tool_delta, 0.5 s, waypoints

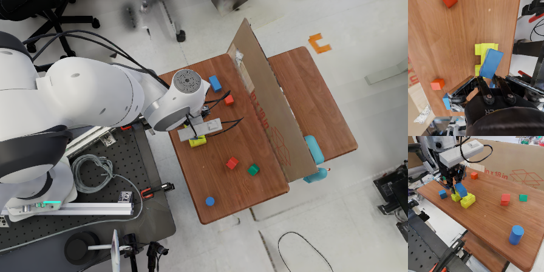R -41 982 311, 0 100 0, -95 0 -31, 29. Camera 1029, 0 97 25, 100 0 0

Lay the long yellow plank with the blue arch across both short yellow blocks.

R499498502500501500471
